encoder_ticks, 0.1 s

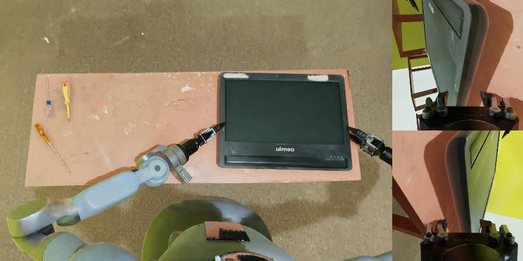R joints 7 20 -108 53 -41 26 75, 427 -477 41, 62 70 -34, 12 35 93, 61. L joints 38 -40 40 -106 56 8 -1, 428 -15 39, 61 -72 -35, -12 35 -93, 60. Camera 163 60 1095, 23 1 -97, 4 -100 0
2128,2270,817,2645,1576,2347,2903,61,2479,1596,2504,846,2689,2141,2032,60

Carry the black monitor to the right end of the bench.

2155,2221,805,2644,1525,2372,2920,60,2499,1681,2498,770,2674,2147,2035,60
